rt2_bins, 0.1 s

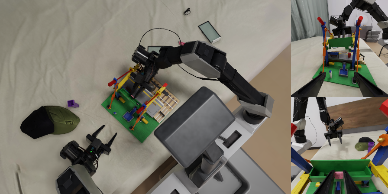R 389 10 172, -15 86 -50, 99 9 -13, 16. L 345 198 141, 24 -87 -43, -96 -26 0, 59. Camera 207 104 1060, 15 -14 -98, -67 -74 0

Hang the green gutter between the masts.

0 128 128 127 127 129 128 255 128 128 128 128 128 128 95
